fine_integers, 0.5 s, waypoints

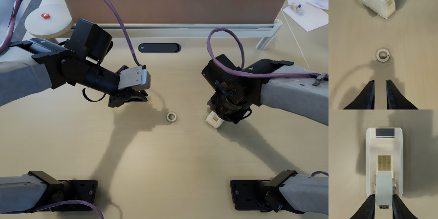R 252 -202 83, 18 -18 -97, -66 -75 2, 18. L 265 63 165, 0 -71 -71, -100 -1 1, 12. Camera 56 1 559, 39 0 -92, 0 -100 0
25246,-20180,8304,28155,-10653,3513,1767,26503,6276,16525,17678,-17456,7268,1231

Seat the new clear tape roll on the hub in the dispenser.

25346,-20146,7083,28233,-10592,3560,1223,26480,6287,16518,17680,-17454,7260,1126
